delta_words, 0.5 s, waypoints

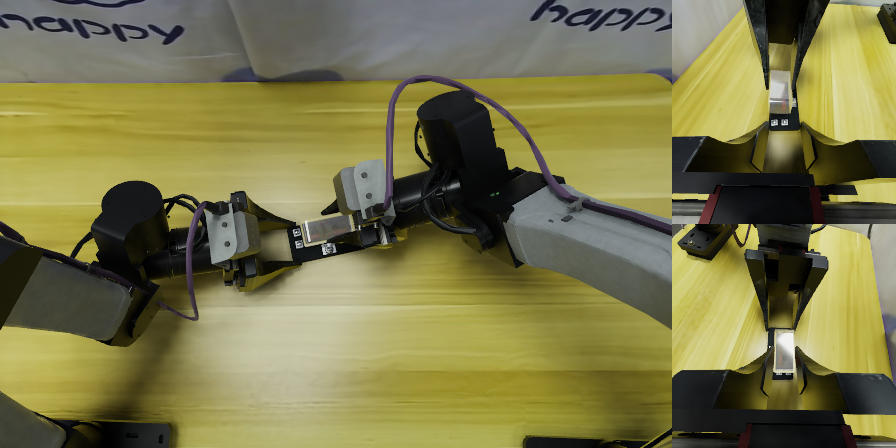R -10 577 135, -93 34 -16, -21 -10 97, 32. L -67 612 119, 95 24 18, 18 0 -98, 50. Camera 629, -1 97 23, 100 1 0

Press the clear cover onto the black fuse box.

R down 4 near 2 tipnear 1 close 13 L left 1 down 2 ccw 1 tipleft 1 close 15
